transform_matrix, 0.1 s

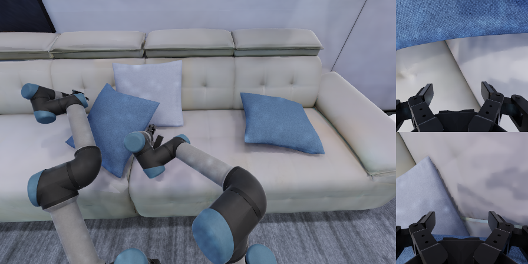R 526 223 135, 75 0 -66, -60 42 -68, 78. L 781 649 165, 60 -36 -72, -58 42 -70, 72. Camera -200 0 850, 73 -2 -69, -3 -100 0
right matrix: -0.276 -0.600 0.751 0.526 -0.908 0.420 0.002 0.223 -0.316 -0.681 -0.660 0.135; gripper: 0.078
left matrix: -0.556 -0.580 0.596 0.781 -0.830 0.421 -0.365 0.649 -0.039 -0.698 -0.715 0.165; gripper: 0.072

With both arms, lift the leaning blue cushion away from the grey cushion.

right matrix: -0.276 -0.600 0.751 0.533 -0.908 0.419 0.001 0.224 -0.315 -0.681 -0.661 0.126; gripper: 0.073
left matrix: -0.578 -0.593 0.561 0.784 -0.816 0.412 -0.405 0.638 0.009 -0.692 -0.722 0.146; gripper: 0.071
